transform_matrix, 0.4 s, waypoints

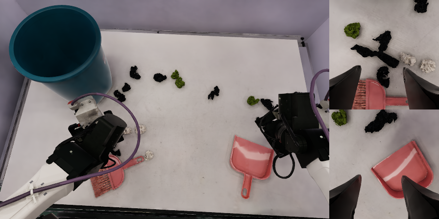R 307 -312 136, 37 -34 -87, -83 -55 -14, 64. L 294 204 102, 63 29 -72, 44 -90 2, 68. Camera 147 2 763, 34 1 -94, 4 -100 1
right matrix: 0.427 -0.826 0.368 0.307 -0.767 -0.547 -0.336 -0.312 0.478 -0.139 -0.867 0.136; gripper: 0.064
left matrix: 0.644 0.441 0.626 0.294 0.334 -0.897 0.288 0.204 0.688 0.024 -0.725 0.102; gripper: 0.068

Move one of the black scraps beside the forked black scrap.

right matrix: 0.090 -0.988 0.123 0.351 -0.963 -0.118 -0.242 -0.348 0.254 -0.097 -0.962 0.102
left matrix: 0.448 0.760 0.471 0.309 0.508 -0.650 0.566 0.272 0.736 -0.014 -0.677 0.055
